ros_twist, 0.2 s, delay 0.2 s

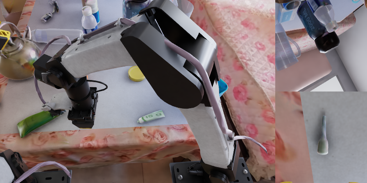R 196 98 64, -1 -2 -100, 100 -8 -1, 37. L 275 249 329, 74 -44 -51, 67 58 46, 25. Camera -91 -1 608, 57 -9 -82, -8 -100 6

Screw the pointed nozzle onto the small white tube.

right_twist: {linear: {x: 0.003, y: 0.003, z: -0.055}, angular: {x: 0.00, y: 0.00, z: -0.08}}
right_gripper: {position: 0.027}
left_twist: {linear: {x: 0.001, y: -0.001, z: 0.004}, angular: {x: -0.01, y: 0.00, z: 0.01}}
left_gripper: {position: 0.025}
